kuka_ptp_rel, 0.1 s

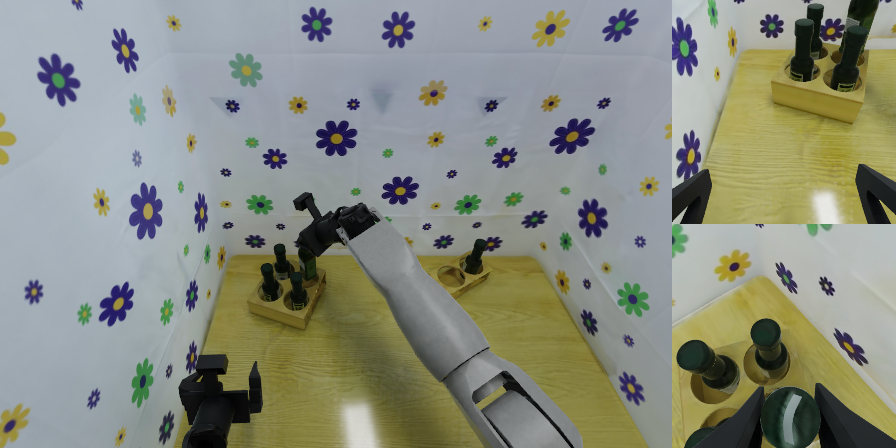R joints -37 0 32 65 3 -43 34, 757 136 212, 46 60 -65, 79 -61 -1, 31. L joints -31 3 3 -125 3 27 -1, 441 259 172, 92 4 -40, 3 -100 -2, 89. Torso joints -240. Base. Camera 156 62 808, 74 -1 -67, -1 -100 0

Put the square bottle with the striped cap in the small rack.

R: PTP_REL {A1 0.22, A2 -0.66, A3 -0.51, A4 1.36, A5 -0.03, A6 -0.99, A7 0.00}
R: GRIP(14.0)
